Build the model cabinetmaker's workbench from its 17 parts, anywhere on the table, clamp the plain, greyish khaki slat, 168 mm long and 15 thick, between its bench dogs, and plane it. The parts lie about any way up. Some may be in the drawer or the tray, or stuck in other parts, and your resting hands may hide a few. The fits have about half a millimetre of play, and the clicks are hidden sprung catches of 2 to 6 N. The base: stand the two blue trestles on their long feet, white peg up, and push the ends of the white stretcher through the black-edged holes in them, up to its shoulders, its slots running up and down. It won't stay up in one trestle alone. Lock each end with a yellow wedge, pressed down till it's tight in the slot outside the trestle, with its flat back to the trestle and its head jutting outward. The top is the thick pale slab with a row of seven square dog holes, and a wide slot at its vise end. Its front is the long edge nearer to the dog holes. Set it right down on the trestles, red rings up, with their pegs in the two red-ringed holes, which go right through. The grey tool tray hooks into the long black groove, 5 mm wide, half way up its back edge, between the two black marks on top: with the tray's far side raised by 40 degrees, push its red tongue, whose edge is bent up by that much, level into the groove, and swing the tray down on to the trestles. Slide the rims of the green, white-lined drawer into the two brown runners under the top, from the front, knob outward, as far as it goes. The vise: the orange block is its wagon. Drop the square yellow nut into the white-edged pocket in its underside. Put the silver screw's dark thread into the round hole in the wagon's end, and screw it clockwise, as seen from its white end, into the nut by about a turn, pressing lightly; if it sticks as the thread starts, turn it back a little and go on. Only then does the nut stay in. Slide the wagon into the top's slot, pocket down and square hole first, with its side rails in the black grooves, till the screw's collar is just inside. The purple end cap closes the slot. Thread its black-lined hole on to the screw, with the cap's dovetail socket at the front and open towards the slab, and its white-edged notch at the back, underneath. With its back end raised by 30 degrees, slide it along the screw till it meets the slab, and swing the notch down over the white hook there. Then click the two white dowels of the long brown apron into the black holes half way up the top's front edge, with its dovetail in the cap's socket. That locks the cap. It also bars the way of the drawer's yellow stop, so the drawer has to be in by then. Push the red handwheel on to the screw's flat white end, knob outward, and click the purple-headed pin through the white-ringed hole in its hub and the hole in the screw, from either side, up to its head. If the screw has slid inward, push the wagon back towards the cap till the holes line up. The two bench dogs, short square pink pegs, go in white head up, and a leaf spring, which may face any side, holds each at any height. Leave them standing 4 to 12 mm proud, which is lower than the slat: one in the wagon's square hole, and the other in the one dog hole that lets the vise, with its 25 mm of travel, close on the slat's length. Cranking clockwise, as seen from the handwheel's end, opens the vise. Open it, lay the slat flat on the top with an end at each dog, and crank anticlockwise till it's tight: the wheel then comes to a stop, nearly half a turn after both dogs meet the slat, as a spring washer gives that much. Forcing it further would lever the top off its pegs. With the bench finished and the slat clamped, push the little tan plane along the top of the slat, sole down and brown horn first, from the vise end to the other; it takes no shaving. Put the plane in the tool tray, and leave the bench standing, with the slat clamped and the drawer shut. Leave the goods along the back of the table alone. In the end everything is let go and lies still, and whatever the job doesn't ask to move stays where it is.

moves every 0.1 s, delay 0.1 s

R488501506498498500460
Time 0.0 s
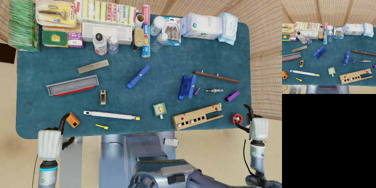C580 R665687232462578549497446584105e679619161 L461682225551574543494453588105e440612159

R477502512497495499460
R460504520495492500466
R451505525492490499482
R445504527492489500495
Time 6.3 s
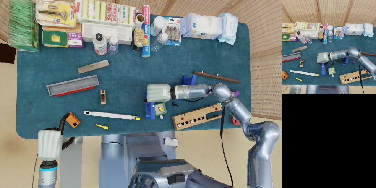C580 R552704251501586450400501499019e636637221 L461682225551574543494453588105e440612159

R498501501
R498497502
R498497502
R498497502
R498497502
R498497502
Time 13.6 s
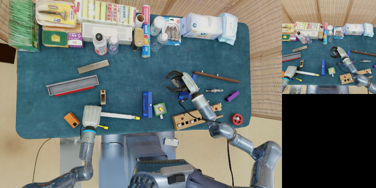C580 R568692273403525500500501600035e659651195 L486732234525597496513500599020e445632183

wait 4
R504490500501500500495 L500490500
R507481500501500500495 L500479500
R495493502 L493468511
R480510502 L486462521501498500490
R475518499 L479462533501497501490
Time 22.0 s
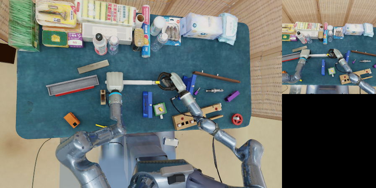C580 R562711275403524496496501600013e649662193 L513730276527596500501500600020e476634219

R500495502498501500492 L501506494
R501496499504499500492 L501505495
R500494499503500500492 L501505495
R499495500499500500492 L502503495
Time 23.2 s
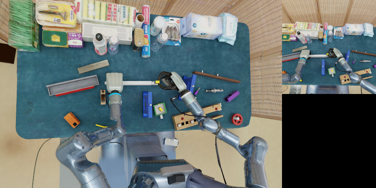C580 R561708275403523496496502600013e650658197 L513731275527596499500501600020e476634219

L501502498
L501501498
L500501498
hold
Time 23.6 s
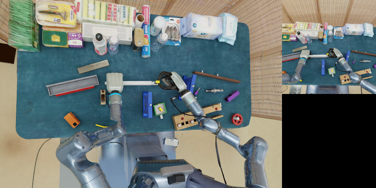C580 R561708275403523496496502600013e650658197 L513731275527596499501501600020e476634219

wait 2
R498490499
R495480499
R492466499
R491458498500500499492
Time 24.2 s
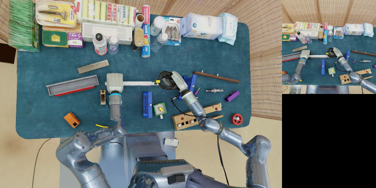C580 R560702275403524496496502600013e651654200 L514731275528596498501501600020e475634219

R504477504501499489492 L499490502
R517500510502498481492 L498480503
R529517516503498475492 L481472507501500501490
R532522518503497472492 L465469510
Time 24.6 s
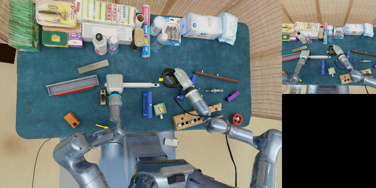C580 R563696277409542494493500600013e652640210 L512728273528596495501504600020e473630219

R535525519503498471492 L450473508502499503490
R535526519503498471492 L448477504502500505490
R534528518503497471492 L467488499503500510490
R534528519503497471492 L488496497503500514490
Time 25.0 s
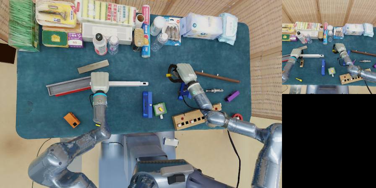C580 R579708286440580493487499599013e643629220 L491719273519598497499503600020e466620216

R533530519503497471492e466495516 L522503498502500509490
R531532517502497471492 L538505504503499504490
R530531515502497472492 L537504505
R528530514502497474492 L527501505
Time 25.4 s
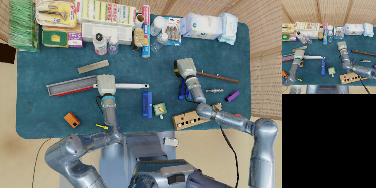C580 R591719294474596496483500599013e632628224 L502723271511599496500504600020e473624220

R521531510502498480492 L511497507
R513531506501498486492 L505495507
R505530501500499493492 L500495506
R499526499 L500495506
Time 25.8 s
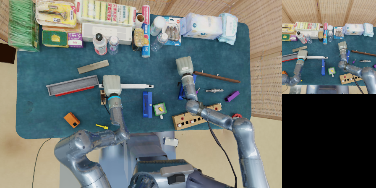C580 R600730299500600499481501598013e621637224 L506724271511599497499503600020e477626222

R498519497 L500494506
R498512497 L501495506
R499506499 L501496505
R499503498 L501497503
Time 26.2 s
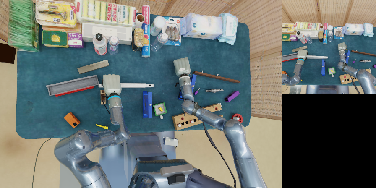C580 R600736299501600499481501598013e618643222 L506723272510599498499502600020e477626222

R499502498 L501498501
R499502498 L500499501
R499501499
R499501499
R499501499
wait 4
R500500499500500500528
R501500500500500500528
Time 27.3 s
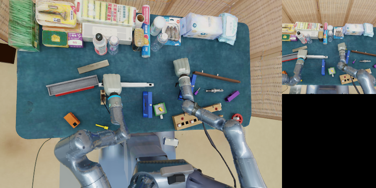C580 R600737298501600499481501598013e617643222 L506722272510599499499501600020e477626222

R500500500500500500517
R501499501500500500506
hold
hold
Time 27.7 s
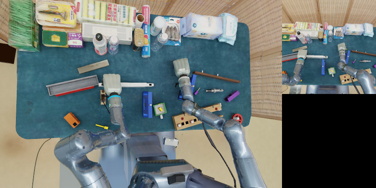C580 R600737298501600498480502598029e618642222 L506722272510599499499501600020e477626222

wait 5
R500489500500500500510
R500478500500500500510
R500460502501499500507
R500448502501498500500
R501440503501495500500
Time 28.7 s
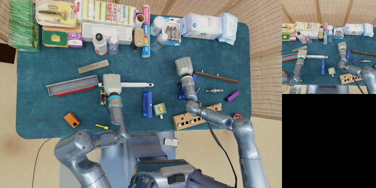C580 R599726297501600498479503598036e623633225 L506722272510599499499501600020e477626222

R502437502501494500500
R505442491501486500500
R506448481501477501500
R510466471500472500500
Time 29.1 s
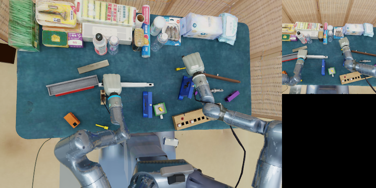C580 R600700293500600498458502591036e639612222 L506722272510599499499501600020e477626222

R511479466501469500500
R511491461501467500500
R509495464501469500500
R510499478501481498500
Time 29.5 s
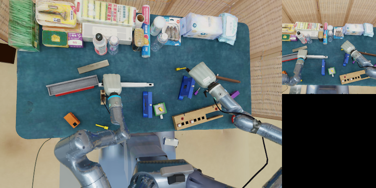C580 R603695281498600499427499568036e660608208 L506722272510599499499501600020e477626222

R496503479500481499500
R505502483500486499500
R518503476501481499500
R514505473499480501500
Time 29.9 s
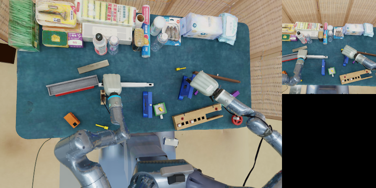C580 R609695273505600503410503544036e672630189 L506722272510599499499501600020e477626222

R500506469496480505500
R498514483498489503500
R498522496498497503500
R498516499
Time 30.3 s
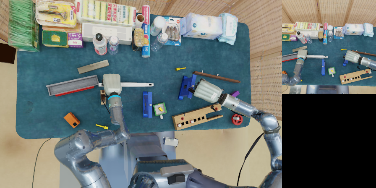C580 R609699265501600501404501527036e671641183 L506722272510599499499501600020e477626222

R498505499
R498500500
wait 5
R499508500
R498516499
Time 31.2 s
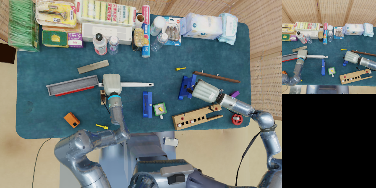C580 R609702265500600500404500526036e670644183 L506722272510599499499501600020e477626222

R498519498
R500519499
R501514500
R500510499
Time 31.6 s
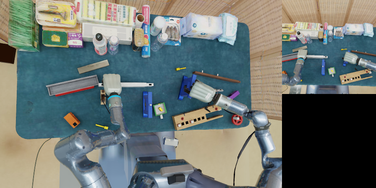C580 R608710265500600500404500526036e668648183 L506722272510599499499501600020e477626222

R500505499
R499502499
hold
hold
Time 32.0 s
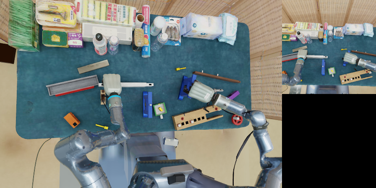C580 R608711265500600500404500526036e667649183 L506722272510599499499501600020e477626222

R500500500500500499460
R500500500500500499460
R501500500501500499486
R502500500501500500486
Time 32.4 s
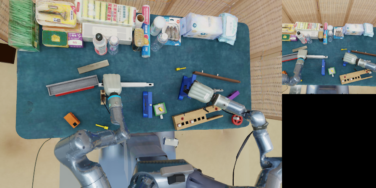C580 R608711264500600500403500526019e667649183 L506722272510599499499501600020e477626222

R502500501500500500486
hold
hold
hold
